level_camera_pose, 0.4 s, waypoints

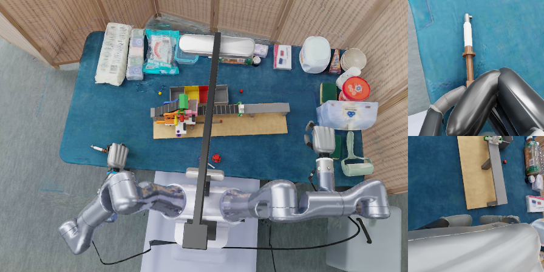R 413 1121 351, -42 79 44, 10 -44 89, 12, tips -10 102 112, -23 122 132, -28 81 85, -45 82 78, -63 85 73. L -401 1291 310, -36 88 32, 36 -18 92, 26, tips -5 92 120, 14 119 146, 16 84 79, 34 89 74, 51 87 66. Camera 1304, 0 96 29, 100 0 0
R603780338458579544510456589012t500500500i500500500m500500500r500500500l500500500 L400823327464588532536482592026t500500500i500500500m500500500r500500500l500500500

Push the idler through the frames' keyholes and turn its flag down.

R603780338458579544510456589011i500501500 L408813327469587537549482585000
